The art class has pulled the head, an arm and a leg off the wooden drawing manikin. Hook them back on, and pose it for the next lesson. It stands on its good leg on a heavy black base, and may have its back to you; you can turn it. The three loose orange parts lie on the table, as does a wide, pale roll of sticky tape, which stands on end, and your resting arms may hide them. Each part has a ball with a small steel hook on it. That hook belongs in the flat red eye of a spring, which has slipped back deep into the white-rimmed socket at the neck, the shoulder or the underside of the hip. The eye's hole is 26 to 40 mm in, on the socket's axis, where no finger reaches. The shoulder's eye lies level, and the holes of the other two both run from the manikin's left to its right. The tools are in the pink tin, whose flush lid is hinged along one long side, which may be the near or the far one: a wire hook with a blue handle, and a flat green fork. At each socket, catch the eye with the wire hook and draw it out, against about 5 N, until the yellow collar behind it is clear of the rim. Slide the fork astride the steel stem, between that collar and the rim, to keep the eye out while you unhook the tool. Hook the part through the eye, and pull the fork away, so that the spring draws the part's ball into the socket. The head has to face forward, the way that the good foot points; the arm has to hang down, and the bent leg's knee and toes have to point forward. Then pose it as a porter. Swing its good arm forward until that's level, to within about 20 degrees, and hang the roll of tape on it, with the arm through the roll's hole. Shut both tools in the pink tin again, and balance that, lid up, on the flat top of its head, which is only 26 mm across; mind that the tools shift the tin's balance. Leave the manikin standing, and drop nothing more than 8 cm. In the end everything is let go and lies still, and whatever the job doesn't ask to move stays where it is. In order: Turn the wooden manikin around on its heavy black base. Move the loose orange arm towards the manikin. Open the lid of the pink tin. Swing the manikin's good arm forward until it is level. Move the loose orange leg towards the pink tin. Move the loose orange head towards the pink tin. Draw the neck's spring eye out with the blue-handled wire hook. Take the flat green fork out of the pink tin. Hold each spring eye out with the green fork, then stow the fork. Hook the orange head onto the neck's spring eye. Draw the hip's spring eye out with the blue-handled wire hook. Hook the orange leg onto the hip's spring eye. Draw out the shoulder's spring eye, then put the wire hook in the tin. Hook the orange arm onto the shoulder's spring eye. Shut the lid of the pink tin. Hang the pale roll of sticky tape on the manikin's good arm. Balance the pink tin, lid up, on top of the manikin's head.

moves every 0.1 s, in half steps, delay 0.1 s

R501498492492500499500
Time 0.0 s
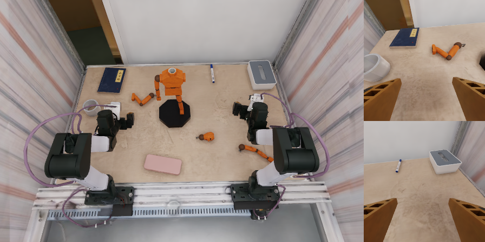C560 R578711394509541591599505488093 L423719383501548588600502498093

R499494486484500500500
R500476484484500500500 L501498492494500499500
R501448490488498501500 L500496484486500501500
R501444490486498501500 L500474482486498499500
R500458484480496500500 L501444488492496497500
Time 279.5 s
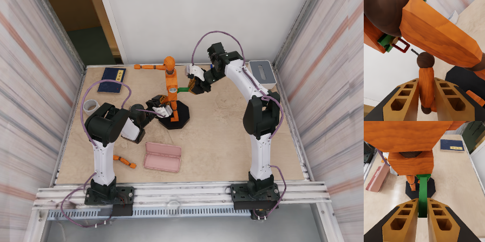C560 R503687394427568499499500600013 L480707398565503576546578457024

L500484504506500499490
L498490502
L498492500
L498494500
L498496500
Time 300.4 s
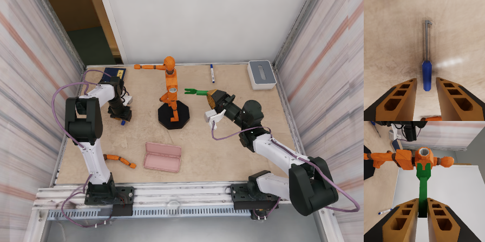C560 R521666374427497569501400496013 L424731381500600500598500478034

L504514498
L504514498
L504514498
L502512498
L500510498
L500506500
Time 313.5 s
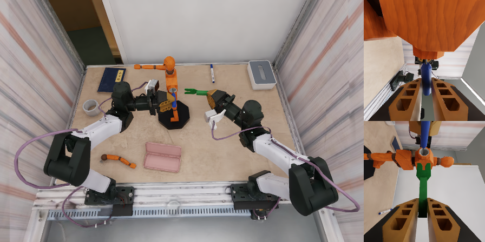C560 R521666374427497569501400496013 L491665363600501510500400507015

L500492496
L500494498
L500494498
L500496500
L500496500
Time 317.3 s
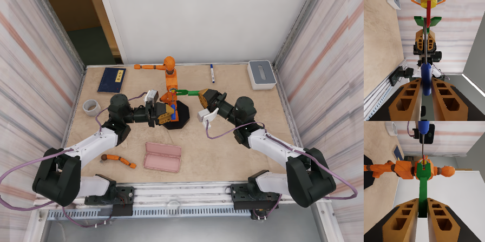C560 R512665374422498563501400498013 L491665349600500507499400505015

L501500486498506500490
L501500490
L501500492
L503500494
L502502496
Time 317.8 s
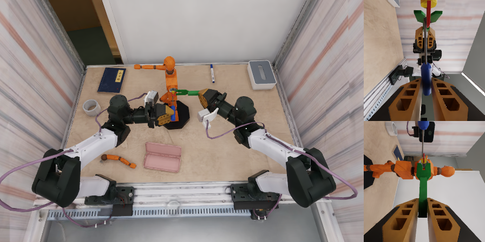C560 R512665374422498563501400498013 L490665348600500506499400505015

L502502496
L502502496
L502502496
L502502496
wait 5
R499500506
R501500512
R500500516498502500490
R502498516
R502496516
R502498516
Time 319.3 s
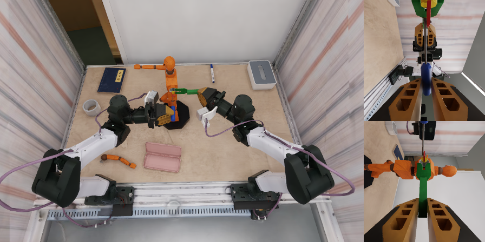C560 R511665376422499563500400499013 L490665348600500506499400505015

R503500512
R505500507
R506498505
R506498505
R500498504
R494498503500500500490
R488498503
R487498505500498500490
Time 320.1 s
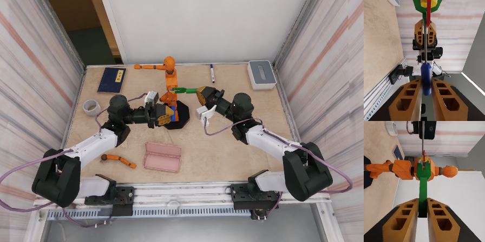C560 R510665377421499562500400499013 L491665348600500505499400505015

R487500507
R487500505500498500490
R487500505
R487498505500498500490
R485498505
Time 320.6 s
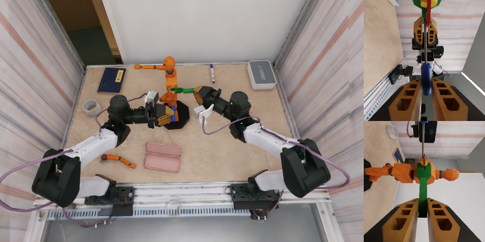C560 R507666377420500560500400500013 L491665348600500505499400505015

R485498505
R492500503
R498500502
hold
hold
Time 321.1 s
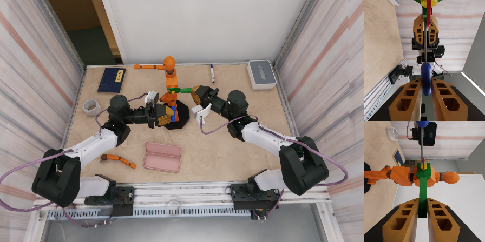C560 R505665377419500558500400500013 L491665348600500505499400505015

hold
hold
L499500510
L498502518
L498502524498498502490
L497502528
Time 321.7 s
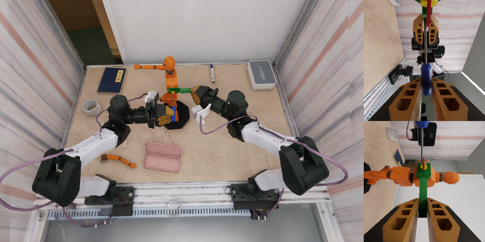C560 R505665377419500558500400500013 L491665348600499505499400505015

L497500528496494502490
L495500526496494502490
L495500526496494502490
L495500526496494502490
L493500525496492502490
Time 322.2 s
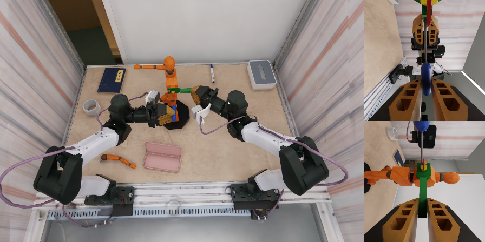C560 R505665377419500558500400500013 L491665348600499503499400504015

L494504523496492502490
L494508521494492503490
L494512520494494503490
L494514518492494503490
L494518518492494503490
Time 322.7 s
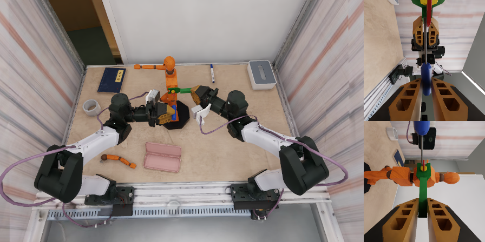C560 R505665377419500558500400500013 L491665349600499503499400505015

L494522516489494505490
L494522516489494505490
L495522514489494505490
L495522514489494505490
L495522514489494505490
L495522514489494505490
L495522514489494505490
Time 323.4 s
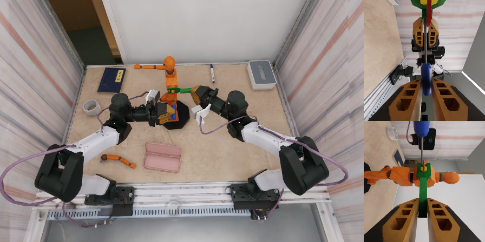C560 R505665377419500559500400499013 L491665349600499504499400504015

L495520514489494505490
L495520514487494505490
L497518512487494505490
L497516508490496503490
L497508510494494501490
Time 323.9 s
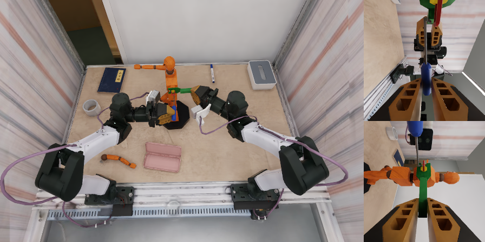C560 R505665377419500559500400499013 L491668349600502502502400509015

L497498512500492500490
L497496512502492498490
L497494512502492498490
L497494512504492498490
L497494510504492498490
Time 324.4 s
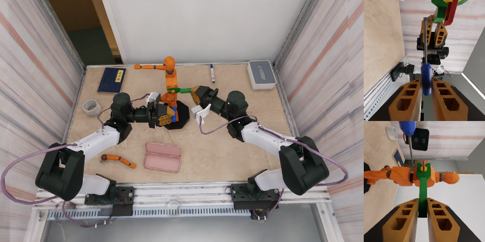C560 R505665377419500559500400499013 L491668349600502502502401511015

L499494508504494498490
L500494504504496498490
L500494500
L500496498
L500496498
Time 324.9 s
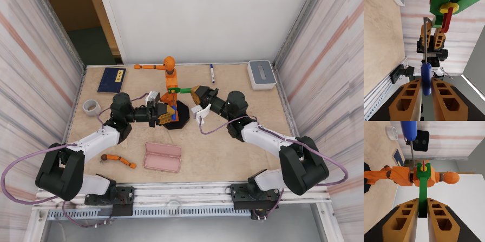C560 R505665377419500559500400499013 L491668351600502505502401510015

L500496496
L500496496
L500496496
hold
hold
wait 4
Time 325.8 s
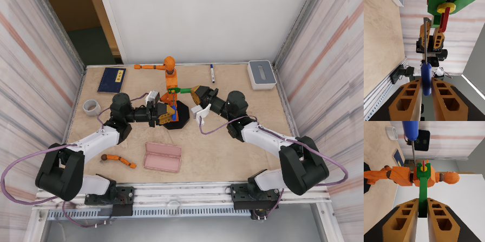C560 R505665377419500559500400499013 L491667351600502505501400509015

hold
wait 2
L500508480502504502490
L502514460502506502490
L503530452503508508490
L509544455503510514490
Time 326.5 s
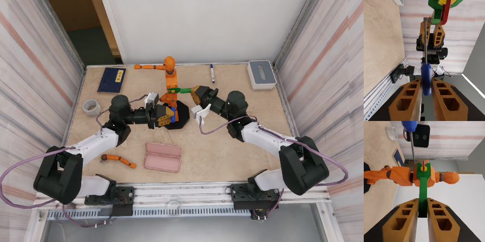C560 R505665377419500559500400499013 L490668346600502504501400508015

L510560461504510522490
L510576463503510526490
L508578463503512530490
L506576462505514531490
L504570462507516531490
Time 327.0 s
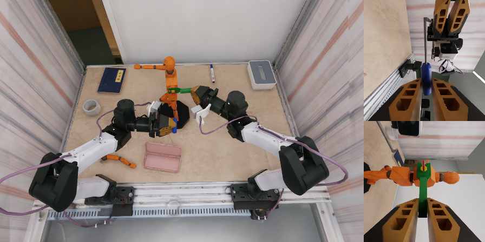C560 R505665377419500559500400499013 L492677340599513499513401505015

L504558464509516529490
L503546466513518527490
L501538468515520528490
L499534468517522528490
L497536466515524530490
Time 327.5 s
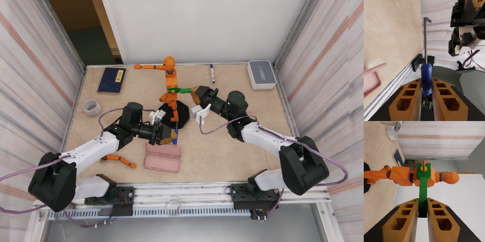C560 R505665377419500559500400499013 L492687334595530492530405498015

L493540465515528532490
L489542465515530534490
L487544467515532536490
L484542462515534536490
L482540462516538538490
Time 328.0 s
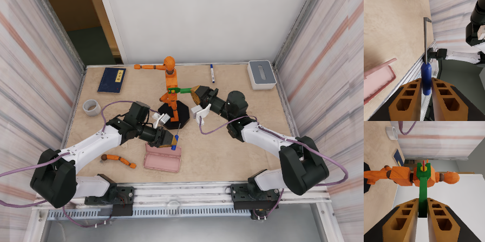C560 R505665377419500559500400499013 L491693329585549483546414478015

L477536464516540538490
L475532465516540538490
L473530467517542536490
L471528467517542536490
L469526469515544536490
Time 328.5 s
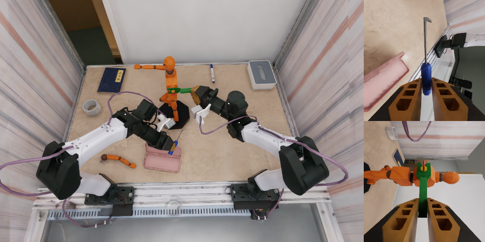C560 R505665377419500559500400499013 L488697326569568476554429455015

L469522471515544536490
L467520473515544536490
L466520475515546536490
L464520474513546535490
L462522476513546535490
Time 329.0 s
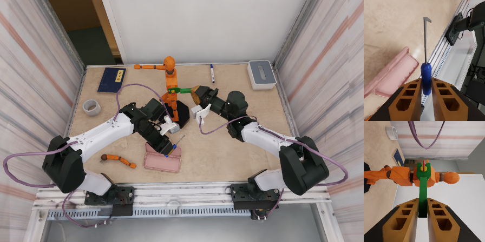C560 R505665377419500559500400499013 L485699325552581474552446434015

L462520476513546535490
L462520478513546533490
L462520482513546533490
L461522484513548533490
L461524484511548535490
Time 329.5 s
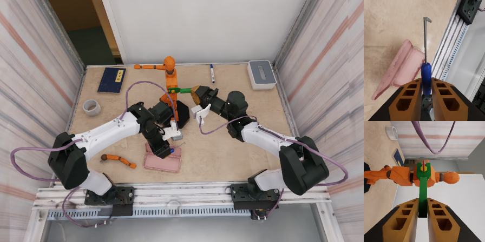C560 R505665377419500559500400499013 L481702323533592477540464416015

L461526486511548533490
L461528486511548533490
L461532488511548533490
L461538488509550535490
L459546486507550535490
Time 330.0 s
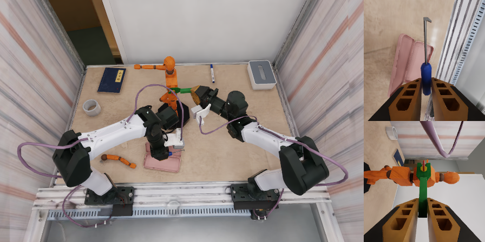C560 R505665377419500559500400499013 L478706324515598485520482404015

L457552486506550537490
L459554484505544535490
L465552486501538530490
L471544489500530524490
L473538487498524522490
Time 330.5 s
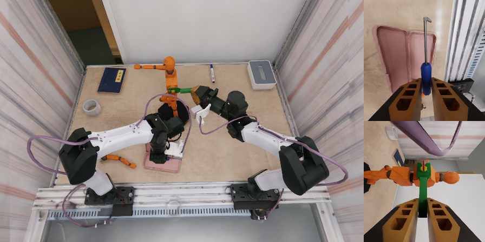C560 R505665377419500559500400499013 L475713323499600491498491400015

L475534485496520520490
L476532484494518521490
L476530484492516519490
L474528481490514521490
L472528477490512521490
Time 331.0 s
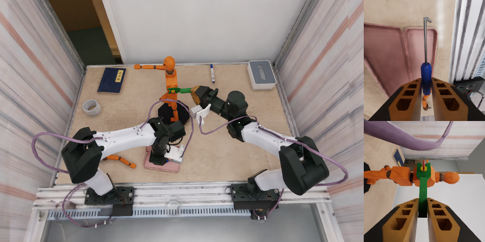C560 R505665377419500559500400499013 L474717323495600494490494401015

L474524477490510519490
L474520477488508519490
L478514482488506517490
L478514482490506517490
L478512482490506515490
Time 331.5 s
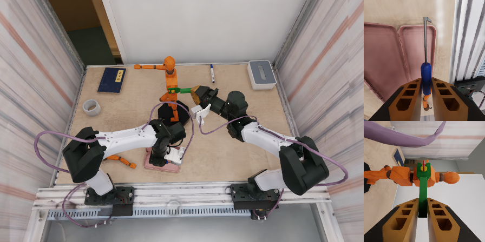C560 R505665377419500559500400499013 L473719323493600494488493401015

L477512484490506515490
L479510484490506515490
L479506486491504513490
L483500488493502509490
L489496493497500506490
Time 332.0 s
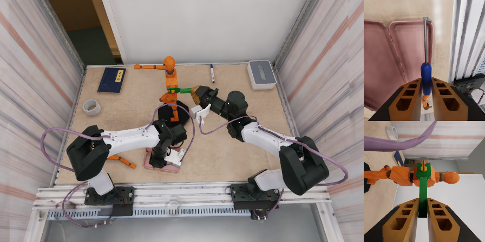C560 R505665377419500559500400499013 L471721321487599491486489402015

L492496495
L496496498
hold
hold
hold
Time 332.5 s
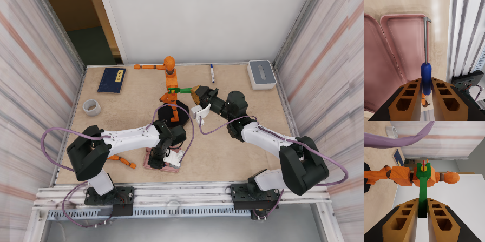C560 R505665377419500559500400499013 L470721320485598489486487402015

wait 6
L503512506502500496490
L503524512503498494490
L505532515505498494490
L508526517505498492490
L510526517505500492490
L507526515503498494490
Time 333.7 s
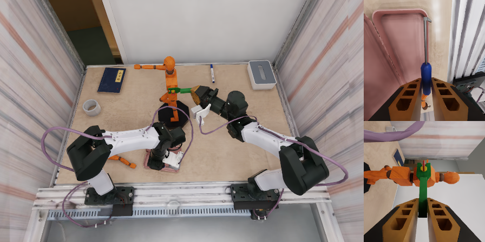C560 R505665377419500559500400499013 L470723320485598490485488402015

L503530512
L503524512
L503526512500498498490
L501526510500498500490
L497530508498498502490
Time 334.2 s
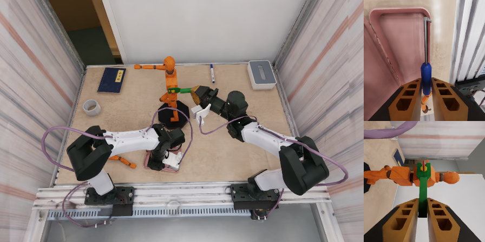C560 R505665377419500559500400499013 L470725320486599491485489402015

L497528508
L499524508
L501518510
L501518510
L501516510
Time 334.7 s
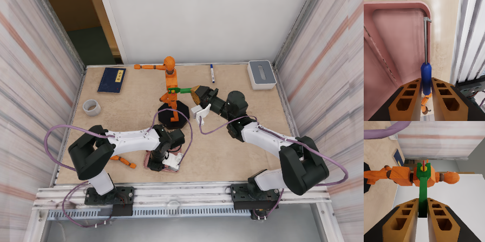C560 R505665377419500559500400499013 L469727320485598490486488402015

L501516510
L501514508
L502510504
L502504502
hold
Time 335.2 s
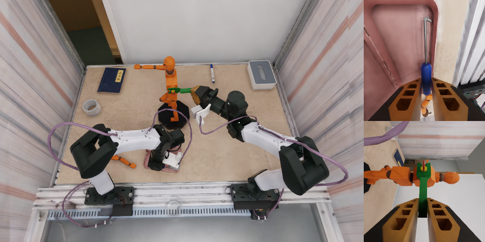C560 R505665377419500559500400499013 L469729321486598490487488402015

hold
hold
hold
L500500500500500500514
L500500500500500500509
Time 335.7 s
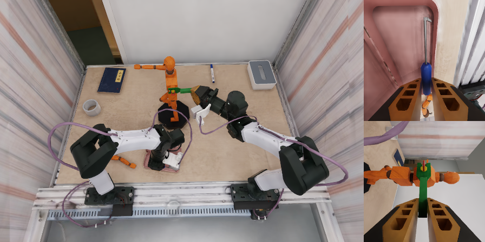C560 R505665377419500559500400499013 L469729321486598490486488402016

L500500500500500500507
hold
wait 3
L491474493497500506500
L479446486495498510500
L481428492497486508500
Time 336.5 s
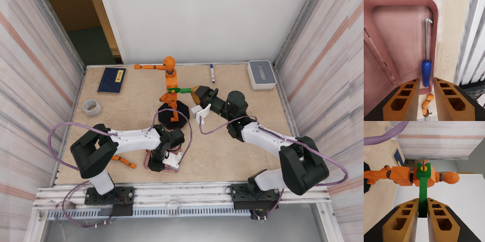C560 R505665377419500559500400499013 L469728321485598489486487402024

L490414501502476502500
L491420509508462499500
L487432511510452499500
L477446508508446501500
L475450508508444501500
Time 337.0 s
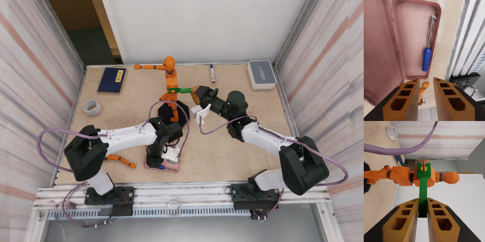C560 R505665377419500559500400499013 L467719322485598489502489401024

L477452508508442499500
L479452508510442499500
L479452508510442499500
L477454506510442499500
L477456508510442499500
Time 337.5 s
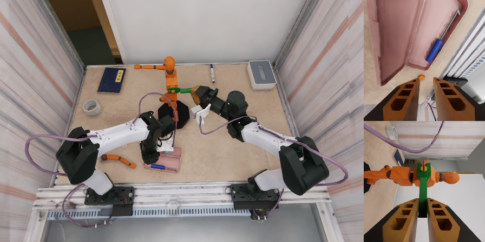C560 R505665377419500559500400499013 L462715324487598488534493406024

L477458508510442497500
L475462508508442499500
L473464505508442499500
L474466503508442499523
L474468501508444499523
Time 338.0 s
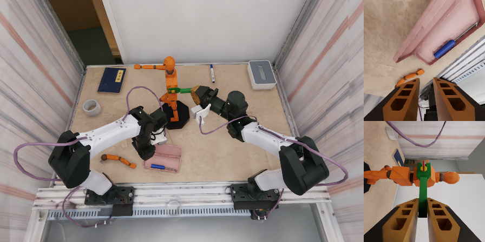C560 R505665377419500559500400499013 L457712327490599490563498422029

L472470499508444501512
L470474497508442501500
L468478495506442503500
L467480493506442503500
L465482492506442503500
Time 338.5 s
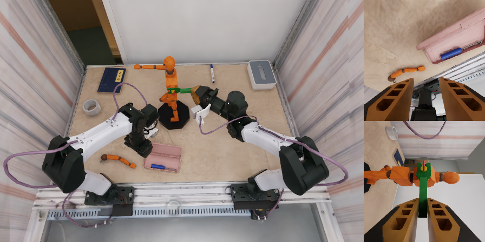C560 R505665377419500559500400499013 L453709329493599492584501446046

L465484490506442503500
L467486493506442503500
L467486493506442503500
L467488493506442503500
L467488493508442503500
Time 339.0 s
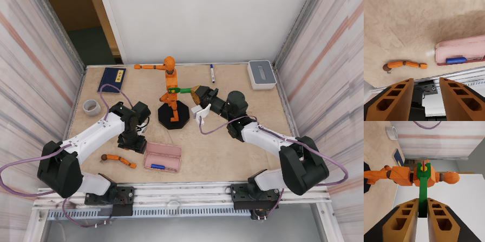C560 R505665377419500559500400499013 L447708330495600493598504480046

L467490493508444503500
L469490493508444503500
L468492495508442503500
L468492497510442503500
L468494497510442505500
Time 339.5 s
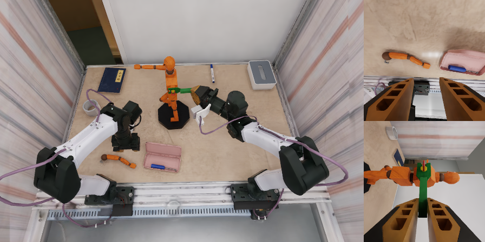C560 R505665377419500559500400499013 L442708330496600493599505510046

L470494499510444505500
L472496499512444503500
L472498501512442503500
L474498503514442503500
L475500508514442503500
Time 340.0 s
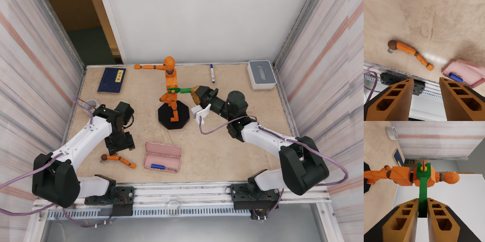C560 R505665377419500559500400499013 L436709329495600493591507541046

L475502510516442504500
L475502510516442504500
L475502512518442504500
L475502512518442504500
L477504512516444504500
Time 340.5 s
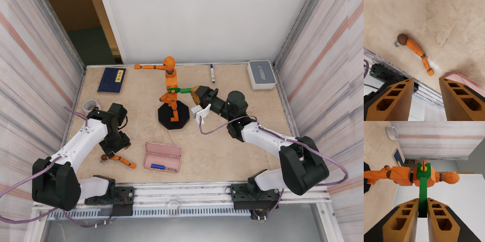C560 R505665377419500559500400499013 L432711329495600494572508569046

L479504512516450504500
L483502512516456504500
L483502510516460502500
L483500512516462502500
L483502510516460504500
